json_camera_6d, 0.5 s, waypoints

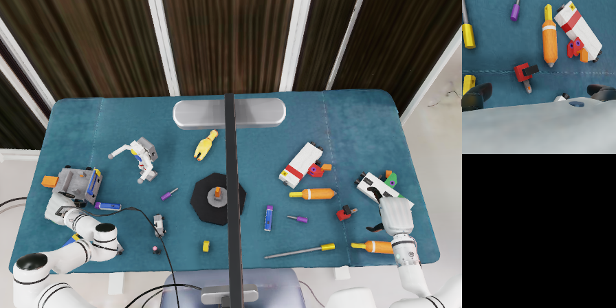R 423 168 1141, -45 1 90, 2 -100 2, 106, tips -15 67 144, -23 161 147, -24 69 86, -40 74 74, -55 78 62. L -501 149 1231, 18 -11 98, -94 -32 14, 35, tips -12 93 124, 3 124 151, 10 72 83, 28 75 80, 45 79 71. Camera 1238, -1 -49 -87
{"right": {"position": [0.423, 0.168, 1.141], "rotation": [-0.895, -0.023, -0.446, 0.017, -1.000, 0.019], "gripper": 0.106, "thumb": [-0.015, 0.067, 0.144], "index": [-0.023, 0.161, 0.147], "middle": [-0.024, 0.069, 0.086], "ring": [-0.040, 0.074, 0.074], "little": [-0.055, 0.078, 0.062]}, "left": {"position": [-0.501, 0.149, 1.231], "rotation": [-0.302, 0.940, 0.158, -0.936, -0.323, 0.136], "gripper": 0.035, "thumb": [-0.012, 0.093, 0.124], "index": [0.003, 0.124, 0.151], "middle": [0.010, 0.072, 0.083], "ring": [0.028, 0.075, 0.080], "little": [0.045, 0.079, 0.071]}}

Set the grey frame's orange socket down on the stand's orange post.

{"right": {"position": [0.423, 0.168, 1.141], "rotation": [-0.895, -0.023, -0.446, 0.017, -1.000, 0.019], "gripper": 0.105, "thumb": [-0.015, 0.067, 0.144], "index": [-0.023, 0.161, 0.147], "middle": [-0.024, 0.069, 0.086], "ring": [-0.040, 0.074, 0.074], "little": [-0.055, 0.078, 0.062]}, "left": {"position": [-0.501, 0.127, 1.236], "rotation": [-0.606, 0.796, -0.006, -0.782, -0.594, 0.186], "gripper": 0.071, "thumb": [-0.011, 0.084, 0.133], "index": [0.002, 0.137, 0.152], "middle": [0.010, 0.072, 0.083], "ring": [0.028, 0.075, 0.080], "little": [0.045, 0.079, 0.071]}}
